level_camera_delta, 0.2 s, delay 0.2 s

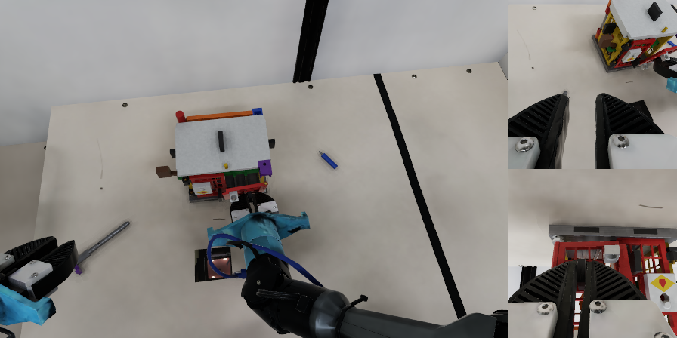R -5 620 219, -13 64 75, -98 1 -18, 7. L -268 485 101, 35 62 70, 94 -26 -24, 20. Camera 686, 0 91 42, 100 0 0

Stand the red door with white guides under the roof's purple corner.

R500507502499501500493 L500500500500500500501
